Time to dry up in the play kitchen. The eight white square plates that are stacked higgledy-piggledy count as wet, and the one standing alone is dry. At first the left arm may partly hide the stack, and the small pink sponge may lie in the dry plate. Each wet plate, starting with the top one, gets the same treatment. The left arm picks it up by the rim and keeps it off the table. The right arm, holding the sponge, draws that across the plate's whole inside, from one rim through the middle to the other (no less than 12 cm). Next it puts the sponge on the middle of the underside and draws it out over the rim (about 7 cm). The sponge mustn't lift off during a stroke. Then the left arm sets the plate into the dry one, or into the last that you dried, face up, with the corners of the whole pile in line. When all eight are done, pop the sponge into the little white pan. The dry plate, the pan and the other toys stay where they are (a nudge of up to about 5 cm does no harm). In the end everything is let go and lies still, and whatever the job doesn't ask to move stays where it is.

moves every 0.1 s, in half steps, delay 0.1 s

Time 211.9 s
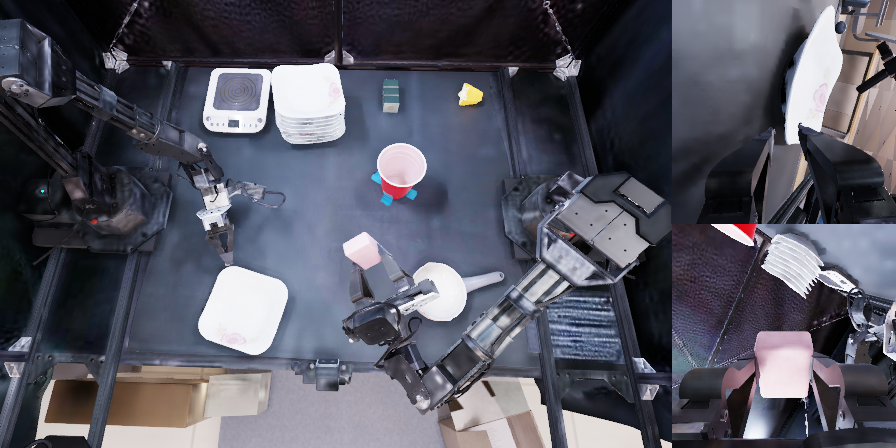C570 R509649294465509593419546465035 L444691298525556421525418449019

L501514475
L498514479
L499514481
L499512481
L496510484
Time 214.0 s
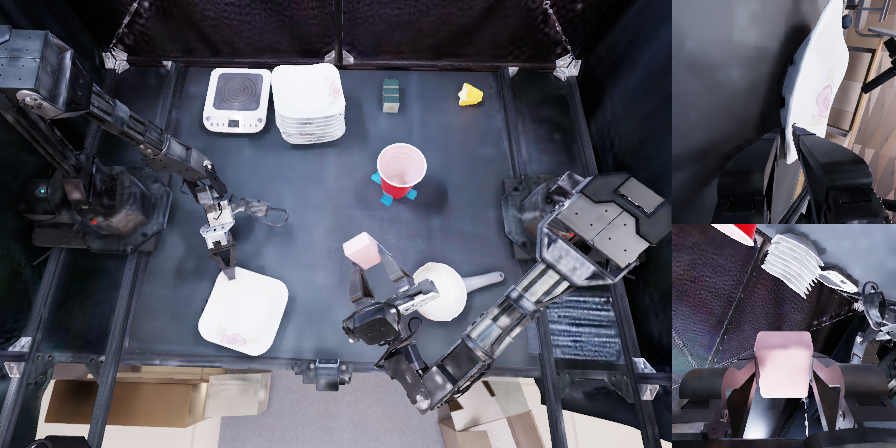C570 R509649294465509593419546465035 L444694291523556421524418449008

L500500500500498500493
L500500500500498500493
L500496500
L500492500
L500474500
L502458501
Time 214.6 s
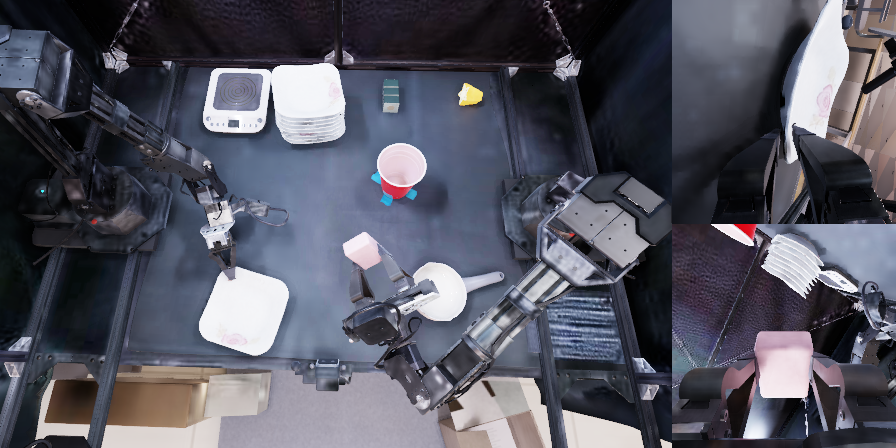C570 R509649294465509593419546465035 L444694291523557421525418449008

L507434498499504498493
L512420495499510496493
L518408495503522497493
L523402494508530500493
L521408506522536504493
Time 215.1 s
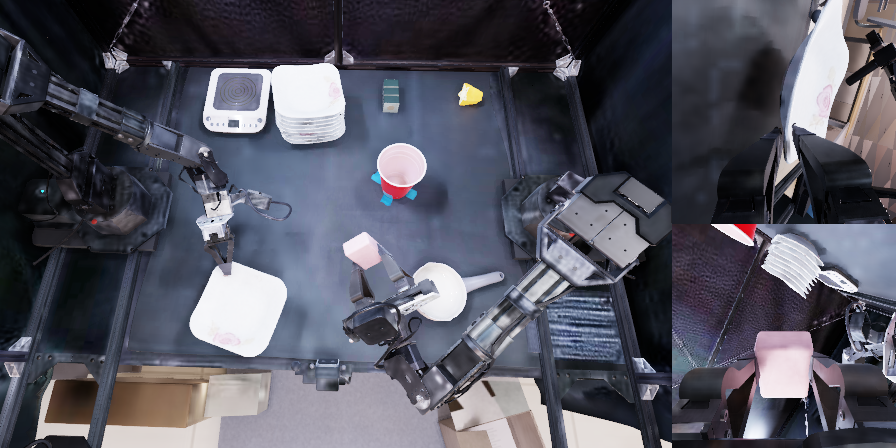C570 R509649294465509593419546465035 L446680291516557420523419447008

L518416516531538507493
L519428535546528507493
L522434548555518505493
L529438560562506501493
L535440566567496498493
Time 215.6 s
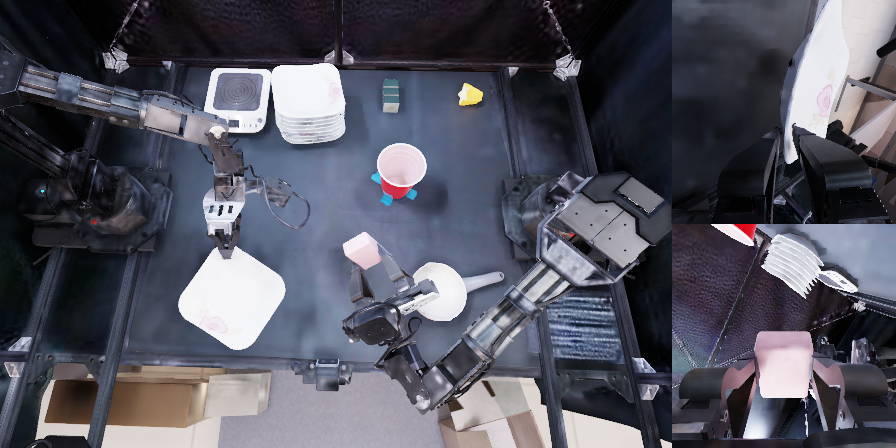C570 R509649294465509593419546465035 L449666296493579439516441421008

R496500499 L542436572567484490493
R493500502 L546434573568478482493
R471502508498498491490 L554426572565472471493
R451502517498496485490 L561420569560468463493
R420498533500494479490 L566414560555466453493
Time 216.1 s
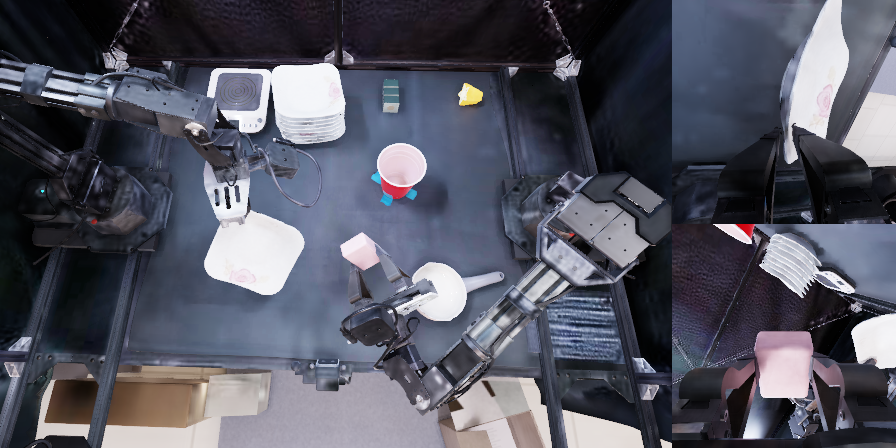C570 R508648294463510593421549463035 L457655311503599485527485405008

R399500548501494475490 L569410557551464446493
R395496553503492476490 L570406541542470441493
R401492555504492478490 L566406529533476441493
R426494541502494484490 L551422517522486452493
R448494529502496492490 L537438510515492463493
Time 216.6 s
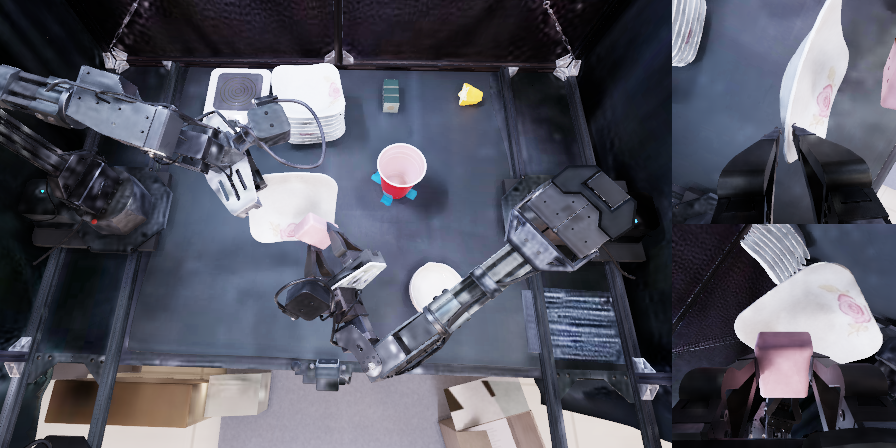C570 R489647304460515590435564460035 L469641320533592522546505411008

R471498515 L525456507507496475493
R484500506 L517466505502498484493
R490500505 L513472506499498487493
R493500504 L513474506499498487493
R493500502 L511474505499498489493
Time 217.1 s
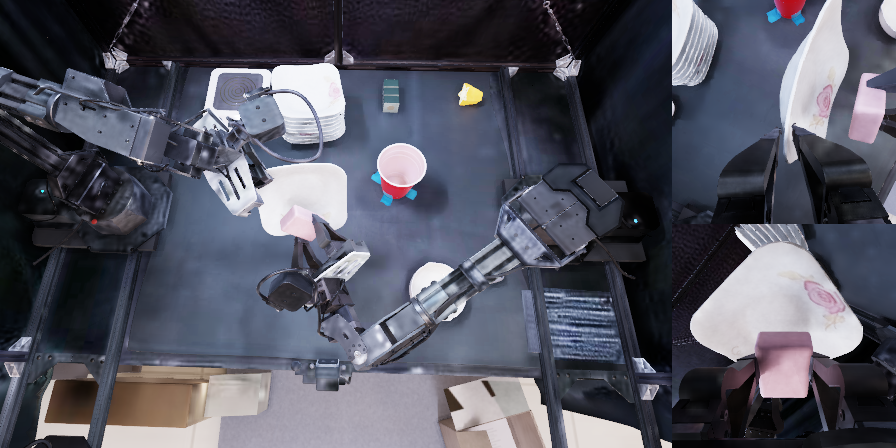C570 R485647306459516590437566460035 L472638321541587527547505412008

R493500502 L511474505499496489493
R495500503 L509478505498498491493
R496502505 L505488504500498494493
R496500505 L503492503
L501496502
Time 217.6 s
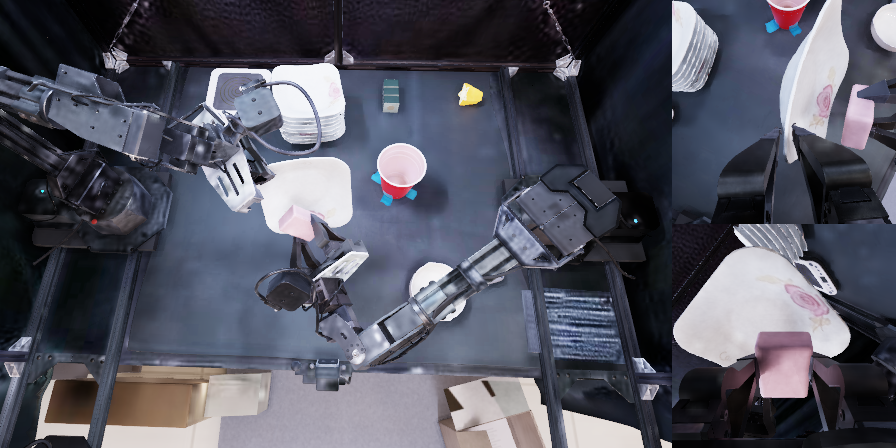C570 R484647306459516590437566460035 L473635321545585527548502412008

hold
hold
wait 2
R499502498
R495504496
R482516491499500498490
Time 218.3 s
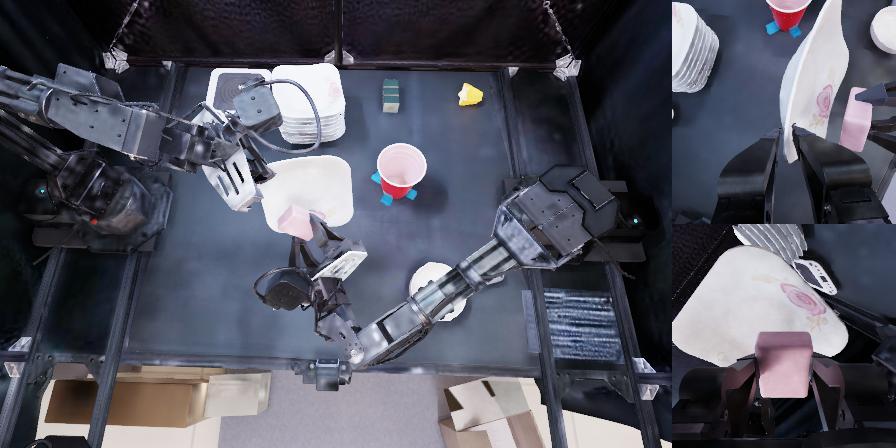C570 R483647306459516590437566460035 L473635321545585527549502413008

R469528483497502497490
R460540478495502496490
R454544479495504496490
R460542493495504496490
R469536508
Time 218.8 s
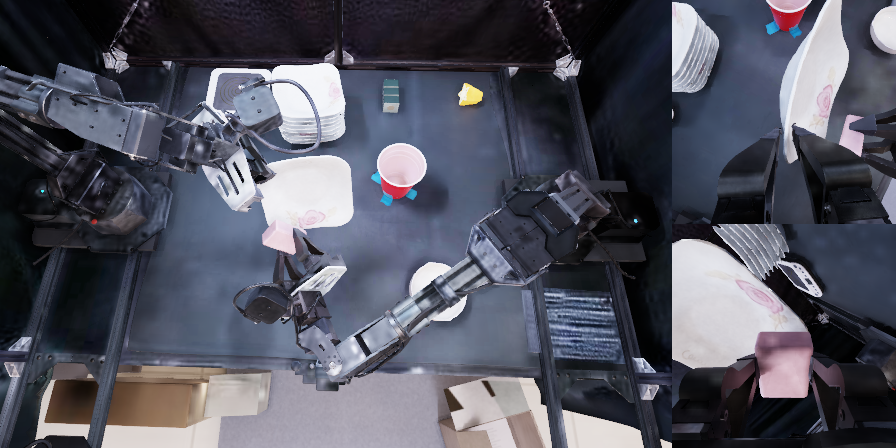C570 R476654302460518590438567459035 L473635321545585527549502413008

R481528524
R488522534
R494516529
R500514523
R506500516
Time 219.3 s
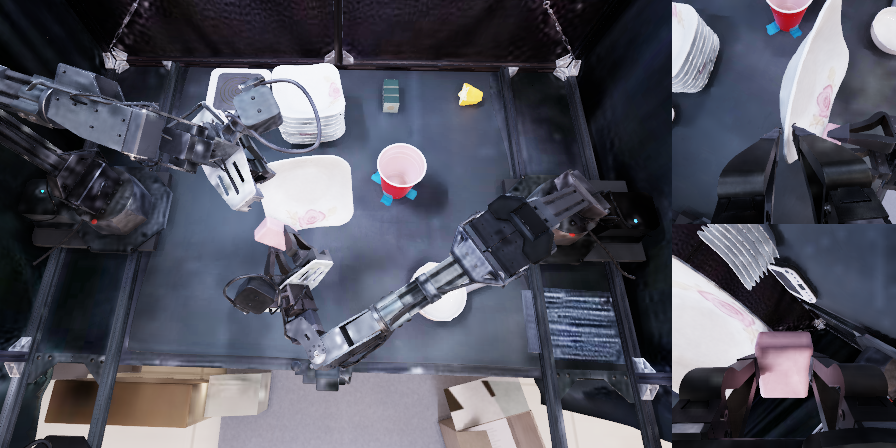C570 R472660306461520590438567459035 L473635321545585527549502413008

R510492515
R519478522 L499502496
R526468526 L499502496
R531464532 L500502494
R529462535 L499502496
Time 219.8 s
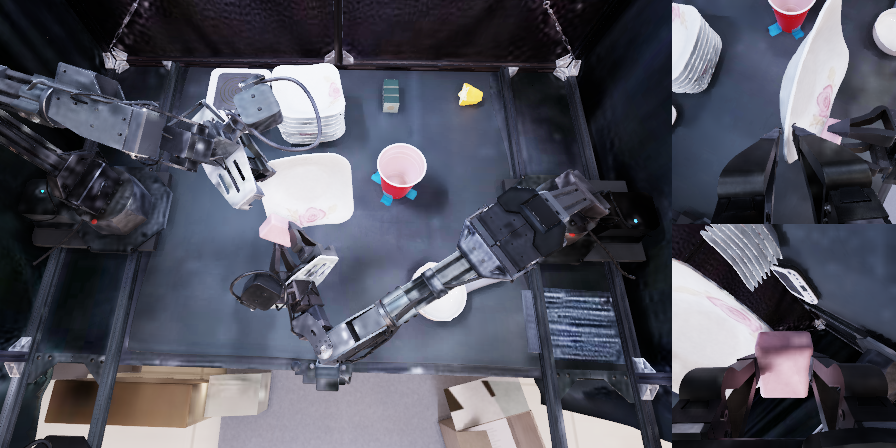C570 R474659307460520590439567458035 L473634322545585528549502413008

R529466546
R528470554 L499502496
R530472563 L499502496
R529474566 L499502496
R531474561
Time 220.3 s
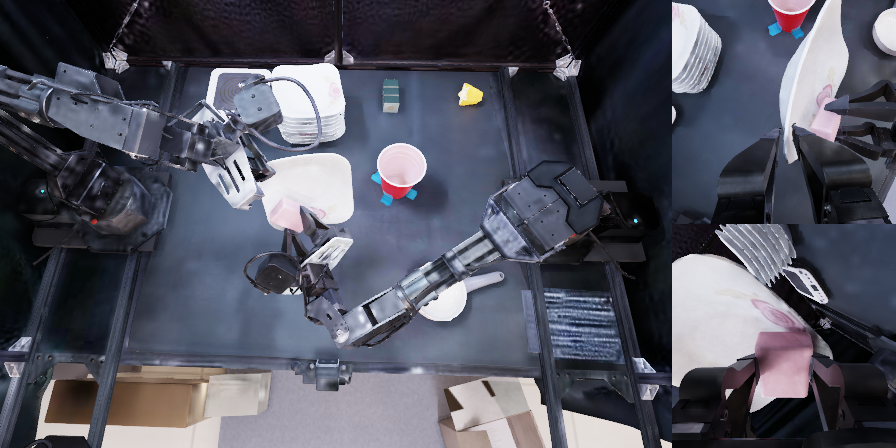C570 R479653313459520589439567457035 L473634322545585528549502413008

R532476557
R532472549
R532470540
R534468533
R535466529
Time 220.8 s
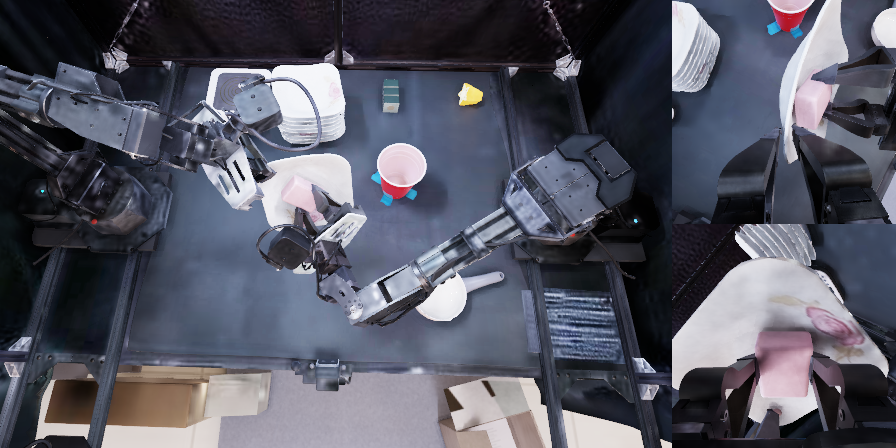C570 R485648320460520589439567457035 L473635322545585527549502413008

R537462523
R537460515
R539458509
R541456503
R541460510
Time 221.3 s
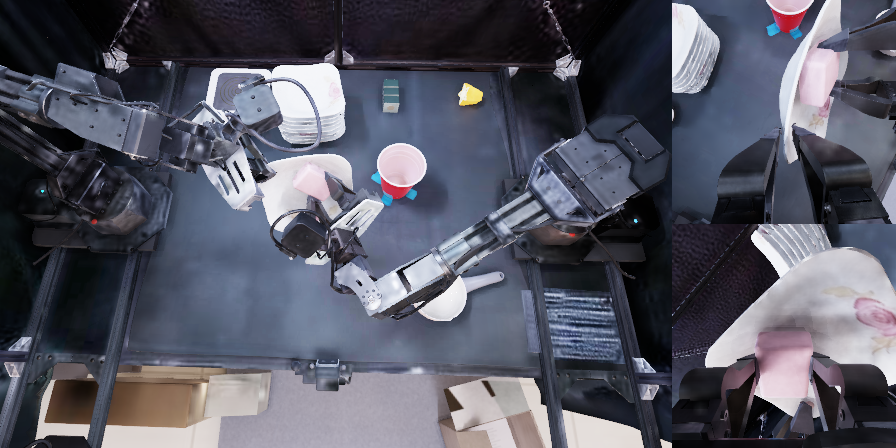C570 R490640322460520589438566458035 L473634321545585527549502413008

R539464517
R537466523
R537468525
R532476526
R524486524
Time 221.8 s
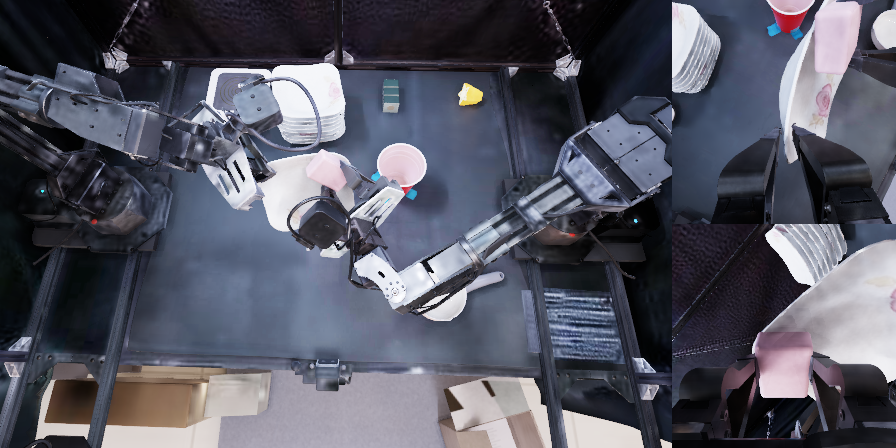C570 R496633323459520589438566457035 L473634322545585527550502413008

R519490507
R516490494
R527486464503506505490 L500500506492490500493
R535480435505508512490 L500500508483478501493
R553482409510508524490 L497498518462450502493
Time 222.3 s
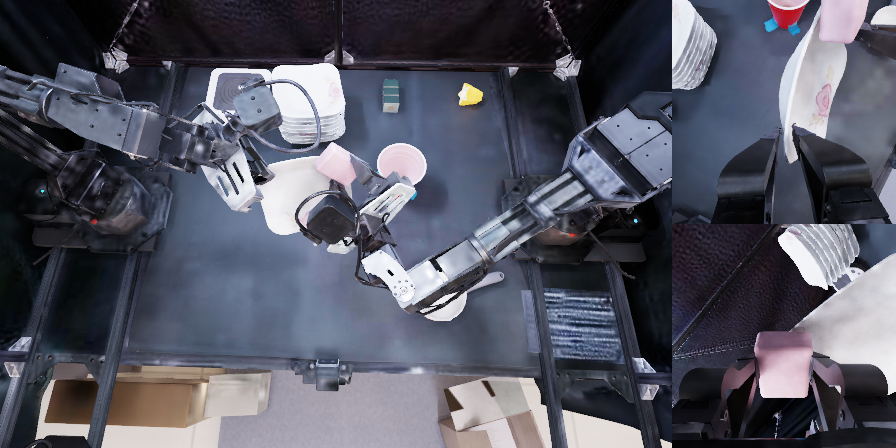C570 R501629322463518591435565461035 L473635320544586525551499414008

R564490400514508531490 L501496527447424504493
R558494413515506529490 L504496530434408506493
R549496431514506525490 L503498526429402507493
R528498460508504515490 L505496520427400508493
R514500479505502505490 L506496514426402510493
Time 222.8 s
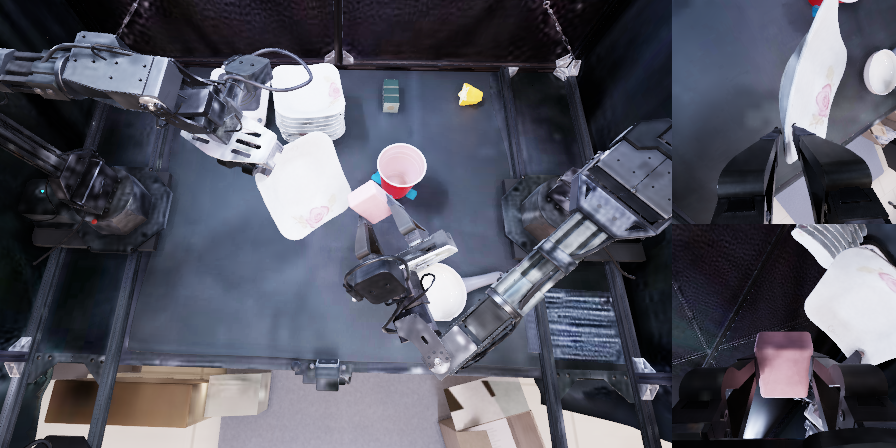C570 R512626305466503594421554470035 L471635323531595505589473464008

R500506492503500503490 L509494511426404512493
R493510494 L512494510425404514493
R471522500504500509490 L514492510425404516493
R448534506504502514490 L515492513424406518493
R424550520507502519490 L517498513421406521493
